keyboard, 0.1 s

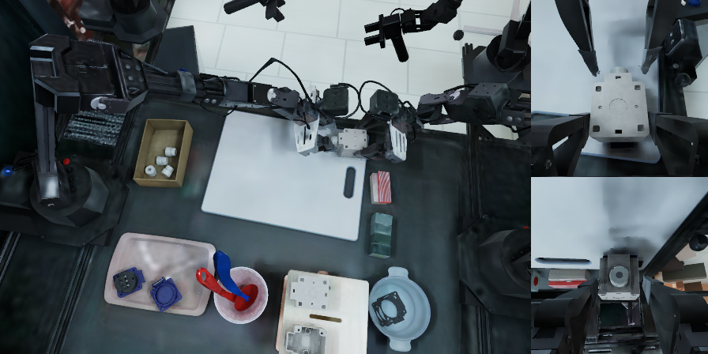R 157 709 359, 71 70 -4, 8 -2 100, 43. L 217 717 354, -69 72 6, 9 1 100, 53. Camera 769, 0 94 35, 100 0 0

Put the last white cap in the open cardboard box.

R> x1 L> x13
